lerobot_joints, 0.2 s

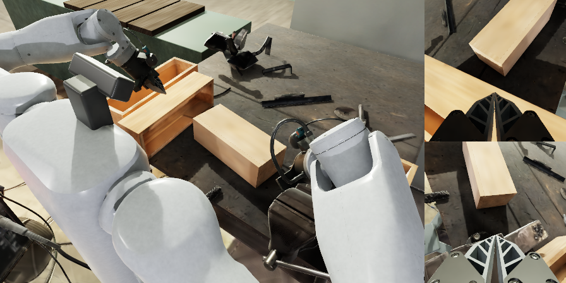R joints 5 10 4 -133 44 43 46, 347 -220 217, 47 40 -79, 86 -40 31, 0. L joints 5 6 -9 -119 -46 40 -48, 381 275 187, 43 -39 -81, -83 -52 -19, 0. Camera -103 -355 706, 55 48 -68, 66 -76 0
{"right_j1.pos": 5.5, "right_j2.pos": 9.7, "right_j3.pos": 4.0, "right_j4.pos": -133.4, "right_j5.pos": 43.7, "right_j6.pos": 43.0, "right_j7.pos": 46.1, "right_grip.pos": 0, "left_j1.pos": 4.9, "left_j2.pos": 6.2, "left_j3.pos": -8.8, "left_j4.pos": -119.5, "left_j5.pos": -45.6, "left_j6.pos": 40.0, "left_j7.pos": -47.9, "left_grip.pos": 0}

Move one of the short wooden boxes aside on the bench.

{"right_j1.pos": 4.7, "right_j2.pos": 5.8, "right_j3.pos": 3.6, "right_j4.pos": -132.2, "right_j5.pos": 41.8, "right_j6.pos": 42.6, "right_j7.pos": 46.2, "right_grip.pos": 0, "left_j1.pos": 5.2, "left_j2.pos": 2.7, "left_j3.pos": -8.8, "left_j4.pos": -118.1, "left_j5.pos": -43.3, "left_j6.pos": 40.7, "left_j7.pos": -49.1, "left_grip.pos": 0}
